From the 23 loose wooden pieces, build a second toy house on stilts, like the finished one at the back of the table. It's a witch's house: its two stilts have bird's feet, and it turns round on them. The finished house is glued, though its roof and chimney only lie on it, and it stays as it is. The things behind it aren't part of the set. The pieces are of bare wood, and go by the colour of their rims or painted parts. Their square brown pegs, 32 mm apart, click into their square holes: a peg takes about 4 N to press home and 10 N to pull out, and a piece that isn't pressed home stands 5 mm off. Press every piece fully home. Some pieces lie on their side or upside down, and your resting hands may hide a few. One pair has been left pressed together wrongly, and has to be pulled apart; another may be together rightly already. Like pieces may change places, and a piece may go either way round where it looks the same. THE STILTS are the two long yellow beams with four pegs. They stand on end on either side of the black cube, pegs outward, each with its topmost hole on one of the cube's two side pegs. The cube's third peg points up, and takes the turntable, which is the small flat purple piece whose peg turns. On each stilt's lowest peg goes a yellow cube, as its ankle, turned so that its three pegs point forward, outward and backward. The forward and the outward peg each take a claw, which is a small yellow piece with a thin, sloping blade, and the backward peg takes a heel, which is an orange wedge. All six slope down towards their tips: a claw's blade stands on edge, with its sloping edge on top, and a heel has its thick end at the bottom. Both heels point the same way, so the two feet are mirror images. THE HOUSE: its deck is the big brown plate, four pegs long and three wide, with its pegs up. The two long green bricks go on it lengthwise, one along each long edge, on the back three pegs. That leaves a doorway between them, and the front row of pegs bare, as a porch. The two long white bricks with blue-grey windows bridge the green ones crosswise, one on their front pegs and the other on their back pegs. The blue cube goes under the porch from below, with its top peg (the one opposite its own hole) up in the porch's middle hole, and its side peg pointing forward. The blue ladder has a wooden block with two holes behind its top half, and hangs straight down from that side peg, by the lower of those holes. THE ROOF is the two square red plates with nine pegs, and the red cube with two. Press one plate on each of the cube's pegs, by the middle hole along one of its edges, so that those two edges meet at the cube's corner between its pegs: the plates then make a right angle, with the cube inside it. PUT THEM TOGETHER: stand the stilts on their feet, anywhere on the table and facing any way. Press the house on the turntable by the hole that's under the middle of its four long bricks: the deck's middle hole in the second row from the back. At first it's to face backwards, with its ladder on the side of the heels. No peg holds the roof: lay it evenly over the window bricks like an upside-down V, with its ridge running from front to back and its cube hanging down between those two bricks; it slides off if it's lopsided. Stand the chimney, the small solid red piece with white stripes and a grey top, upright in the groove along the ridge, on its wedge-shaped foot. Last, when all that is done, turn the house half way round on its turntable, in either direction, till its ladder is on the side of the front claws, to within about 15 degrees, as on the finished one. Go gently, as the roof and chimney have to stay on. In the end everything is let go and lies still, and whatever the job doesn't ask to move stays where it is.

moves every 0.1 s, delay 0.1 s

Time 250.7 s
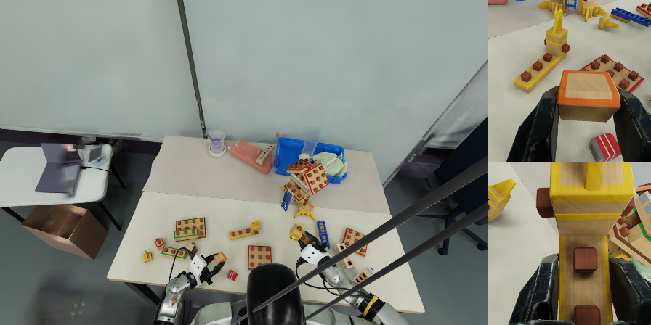C548 R560704353459527587558434547031e605681275 L490718335573522565567493426032e451704261

R511474491513495488490 L535486501503515495490
R514478490512495487490 L537485501503515494490
R515481491511496488490 L535486501503514495490
R520486492510497487490 L535487500502515495490
R523489493509496486490 L537487500502516495490
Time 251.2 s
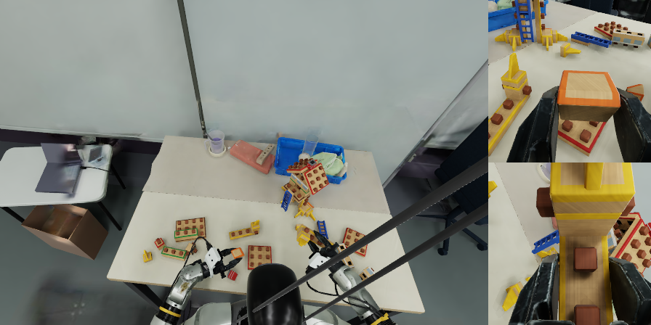C548 R564694348456516588543417537031e602685265 L505711337587513548549495413032e449708273

R524492494507497487490 L534487500502514495490
R526497496507496487490 L533489501501514496490
R528501498507496487490 L535488501502515495490
R528503499506497488490 L533488502502514496490
R521509499506497488490 L533491501501514496490
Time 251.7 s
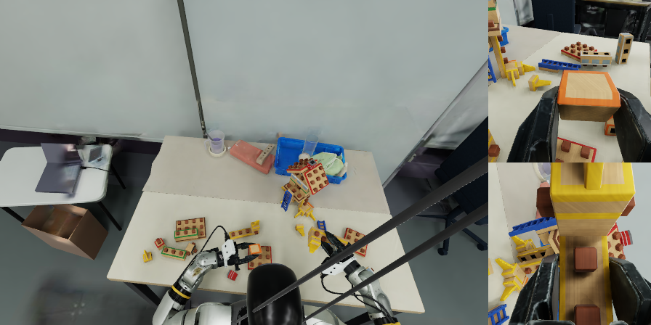C548 R574690347452513587522406527031e601687262 L520704338596504528528500404031e451712289

R515515500506496487490 L535489502502515497490
R512517501505496488490 L533489502503514497490
R498519501504496486490 L533492502503514498490
R485519500505495484490 L534493502503514497490
R475518500506493481490 L527501503502510498490
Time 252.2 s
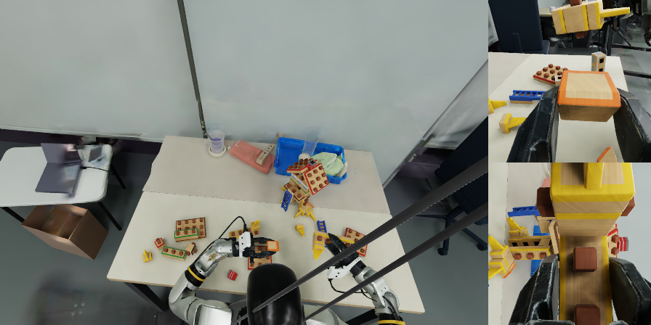C548 R576696347448515584500402517031e601690265 L535699339600498507507503400031e459714304

R473517501506493481490 L518509502501504500490
R472516501505493480490 L509508501
R473515501504494481490 L505501500
R483511501502496487490 L502498501
R486510501501497489490 L502497501
